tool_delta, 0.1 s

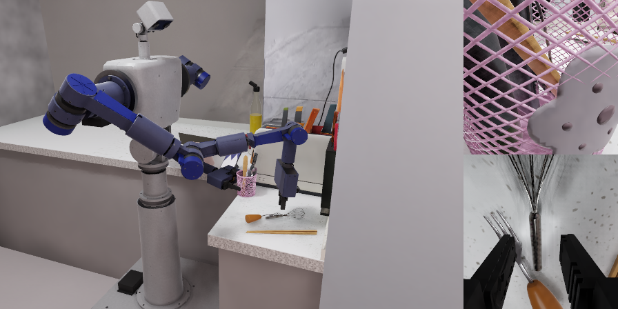R 183 608 1138, -7 100 -1, 9 0 -100, 25. L 53 633 1356, 76 8 -64, -64 -1 -77, 81. Camera 670, 0 34 94, 100 0 0

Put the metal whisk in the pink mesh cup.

R501499522501499498495 L500500500500500500493
